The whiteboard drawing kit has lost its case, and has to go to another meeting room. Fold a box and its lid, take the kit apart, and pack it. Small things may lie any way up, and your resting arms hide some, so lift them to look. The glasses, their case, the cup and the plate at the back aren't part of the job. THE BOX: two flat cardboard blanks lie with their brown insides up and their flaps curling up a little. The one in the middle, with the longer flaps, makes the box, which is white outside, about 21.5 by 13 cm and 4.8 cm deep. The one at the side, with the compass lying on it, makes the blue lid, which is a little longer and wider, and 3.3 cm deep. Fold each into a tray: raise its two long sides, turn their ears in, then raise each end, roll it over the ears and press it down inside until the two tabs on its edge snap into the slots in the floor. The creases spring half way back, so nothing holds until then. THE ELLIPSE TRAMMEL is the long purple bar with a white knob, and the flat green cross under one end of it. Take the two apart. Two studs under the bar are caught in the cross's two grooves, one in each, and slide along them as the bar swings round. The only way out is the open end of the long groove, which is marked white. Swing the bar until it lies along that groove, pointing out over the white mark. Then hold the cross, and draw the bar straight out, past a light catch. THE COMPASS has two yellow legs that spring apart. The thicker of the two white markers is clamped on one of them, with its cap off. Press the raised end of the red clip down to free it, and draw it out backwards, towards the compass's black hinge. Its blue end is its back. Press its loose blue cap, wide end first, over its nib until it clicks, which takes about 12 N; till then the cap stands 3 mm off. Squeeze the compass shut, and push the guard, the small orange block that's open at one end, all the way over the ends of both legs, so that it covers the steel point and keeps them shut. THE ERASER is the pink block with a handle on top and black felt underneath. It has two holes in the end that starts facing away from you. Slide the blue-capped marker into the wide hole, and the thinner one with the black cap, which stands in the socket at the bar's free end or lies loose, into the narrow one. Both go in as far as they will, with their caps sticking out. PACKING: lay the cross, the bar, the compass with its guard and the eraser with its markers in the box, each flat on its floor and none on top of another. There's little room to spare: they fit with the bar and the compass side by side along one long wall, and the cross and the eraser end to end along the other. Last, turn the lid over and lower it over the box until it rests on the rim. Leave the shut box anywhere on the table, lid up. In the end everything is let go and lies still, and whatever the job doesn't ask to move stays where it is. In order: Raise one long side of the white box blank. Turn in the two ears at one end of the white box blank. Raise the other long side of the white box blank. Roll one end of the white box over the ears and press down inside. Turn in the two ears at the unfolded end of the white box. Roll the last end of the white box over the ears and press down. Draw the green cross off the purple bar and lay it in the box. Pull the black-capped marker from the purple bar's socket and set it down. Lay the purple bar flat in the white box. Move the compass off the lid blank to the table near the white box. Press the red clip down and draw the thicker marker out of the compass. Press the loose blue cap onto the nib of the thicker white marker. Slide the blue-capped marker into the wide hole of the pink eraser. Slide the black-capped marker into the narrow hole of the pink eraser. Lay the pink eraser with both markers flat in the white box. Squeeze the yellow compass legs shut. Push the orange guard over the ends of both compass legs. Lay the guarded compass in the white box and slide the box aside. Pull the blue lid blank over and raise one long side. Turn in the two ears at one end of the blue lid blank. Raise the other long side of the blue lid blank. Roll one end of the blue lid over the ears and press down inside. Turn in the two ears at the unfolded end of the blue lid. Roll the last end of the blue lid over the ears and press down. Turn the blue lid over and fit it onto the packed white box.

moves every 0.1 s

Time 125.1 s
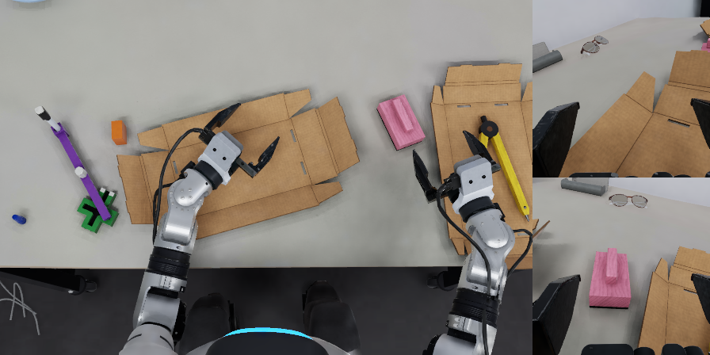C573 R570710331470520593593487533083e567699245 L497715343564510577575515436083e459708262

R495486497500497498460 L500483500
R489472495500494497460 L500466500
R478475490501488494461 L494461492497502503460
R470487486501483492480 L487466485493503506460
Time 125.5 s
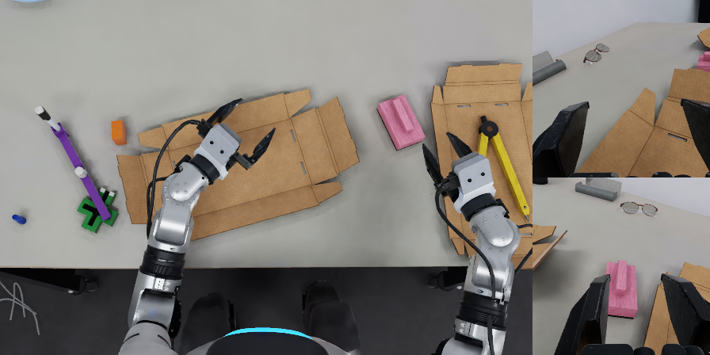C573 R566704329462522590589482542035e569697244 L496706342564513576574517435059e456707263

R465497484501480490492 L480481476489505509460
R464499483501479489500 L477493470486507511460
R476500489501487492500 L484498478490505507464
R477500489500487492500 L483501478489505507482
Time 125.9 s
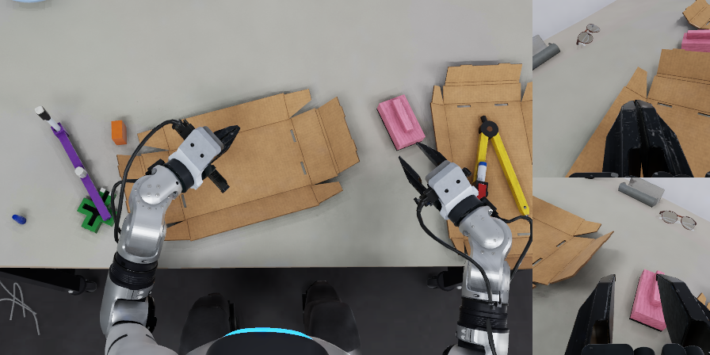C573 R555704324446526580576473559030e571696242 L488702334567530568567517427000e447704263

R473500487500484491500 L478502474488506509500
R479500489500487493500 L480501481491503508500
R478500489501487493500 L482500479490504508500
R473500487501484491500 L478501475488505509500
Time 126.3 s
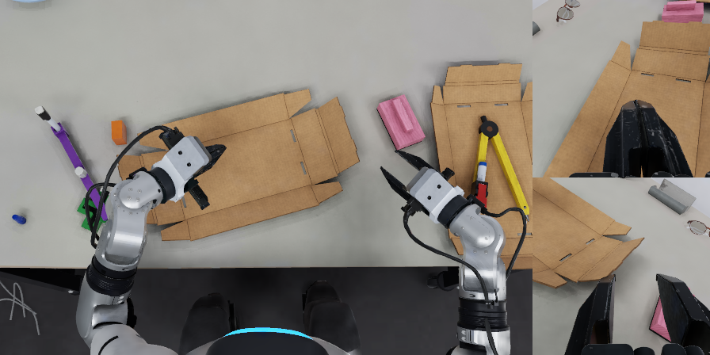C573 R546704320436532570562467571030e572695242 L482703325567546558559516421000e440700262

R479499490501488493500 L480499481491503507500
R478500489501487492500 L481499480491503507500
R474500487501485491500 L476500475489504510500
R479500490501488493500 L479499482491503508500
